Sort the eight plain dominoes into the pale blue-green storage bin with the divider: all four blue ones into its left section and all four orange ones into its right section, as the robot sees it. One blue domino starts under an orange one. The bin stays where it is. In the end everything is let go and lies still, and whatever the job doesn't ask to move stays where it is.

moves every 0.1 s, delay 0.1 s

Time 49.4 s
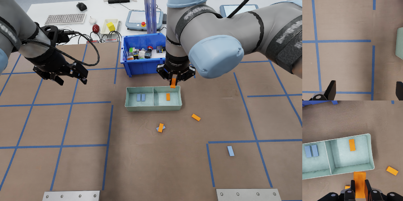C565 R517619323500600500599500484018 L423610319500600500600500500088

R480624537500489500490
R484608530500491500490
R484624527500489500490
R486623519499490500490
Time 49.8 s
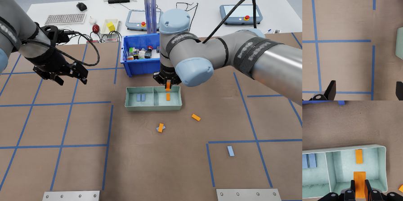C565 R513644331500600500600500492018 L423610319500600500600500500088

R489609513499491500490
R493581507499493500490
R496551502500496500490
R498529500
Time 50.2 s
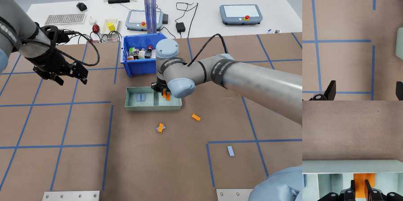C565 R510668335500600500600500499018 L423610319500600500600500500088

R499515499
R500508499
R501505499
R501503499
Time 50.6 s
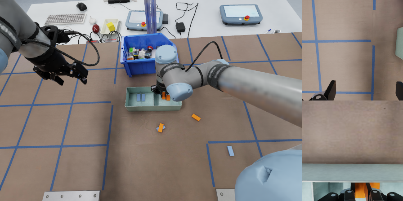C565 R510671335500600500600500500018 L423610319500600500600500500088

hold
hold
hold
hold
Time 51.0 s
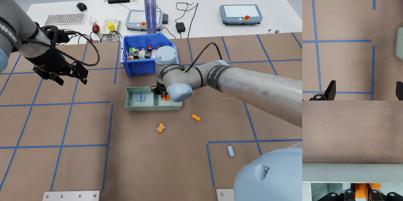C565 R510672335500600500600500500018 L423610319500600500600500500088

hold
R500499500500500500514
R500499500500500500511
R500498500500500500511
R500498501500500500511
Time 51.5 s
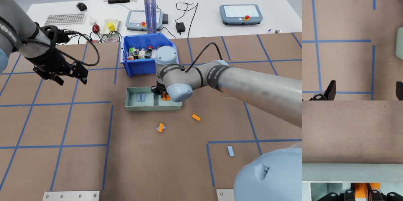C565 R510672334500600500600500500019 L423610319500600500600500500088

R500486501500500500510
R500474501
R503456498
R507442494
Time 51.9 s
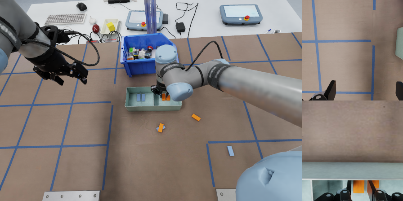C565 R510668334500600499600500500029 L423610319500600500600500500088

R512442489500499500511
R516446486500499500511
R515459486500499500511
R514472486500499500511
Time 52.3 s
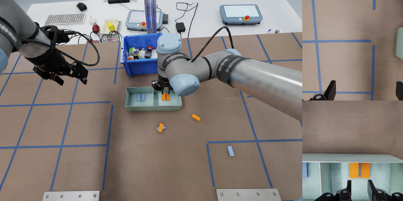C565 R512656332500600500600500500032 L423610319500600500600500500088

R510484490500499500505
R507491494
R504496497
R502498498
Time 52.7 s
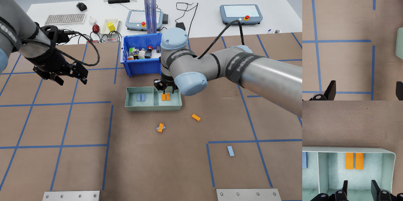C565 R515650330500600500600500501040 L423610319500600500600500500088

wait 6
R505500499
R520500496
R543499489
R569500479
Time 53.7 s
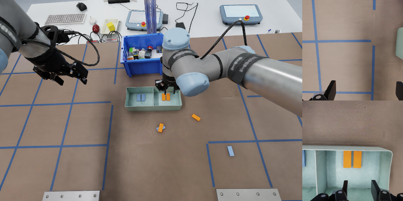C565 R518650329500600499600500501040 L423610319500600500600500500088

R592501466500499500500
R610504450
R620509434500498500500
R594508444
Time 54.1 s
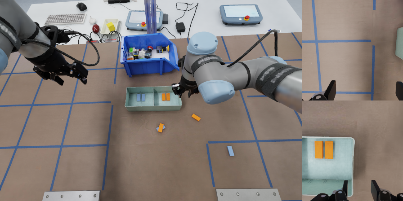C565 R541651320500600499600500502040 L423610319500600500600500500088

R593513431
R589518419500498500500
R588525404
R567522421
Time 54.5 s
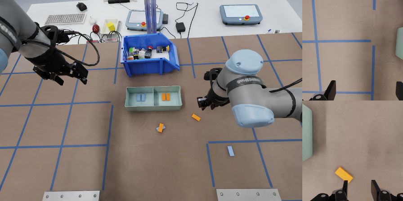C565 R564654303500600499600500503040 L423610319500600500600500500088

R558526415500498500500
R548530413
R541533410500498500500
R532534414
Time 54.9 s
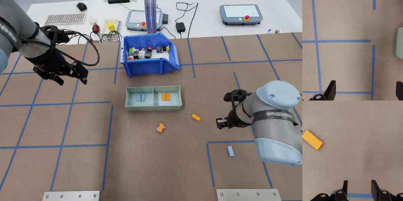C565 R579660281500600500600500505040 L423610319500600500600500500088

R523532425
R514525444500498500500
R507517464
R503510479
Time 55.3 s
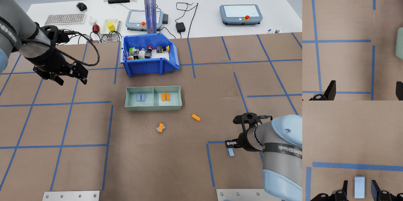C565 R584667266500600500600500506040 L423610319500600500600500500088

R501505489
R501503495
R500501498
hold
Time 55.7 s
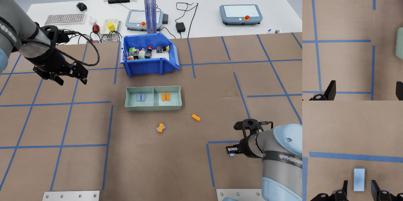C565 R585668262500600500600500507040 L423610319500600500600500500088

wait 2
R501506500
R501511500
R501515500
R501518500
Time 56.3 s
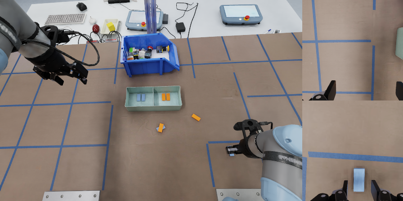C565 R585670262500600500600500507040 L423610319500600500600500500088

R500515500
R500512500
R500508500
R500505500
